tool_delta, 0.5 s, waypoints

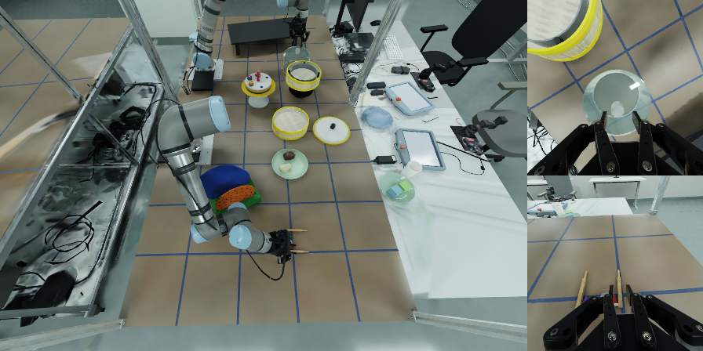R 119 949 167, 70 72 -1, -3 1 -100, 30. L 229 819 1503, 0 100 0, -88 0 48, 54. Camera 998, -1 87 49, 100 1 0

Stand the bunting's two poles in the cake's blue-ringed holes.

R490501533500502499499 L500500500500500500499
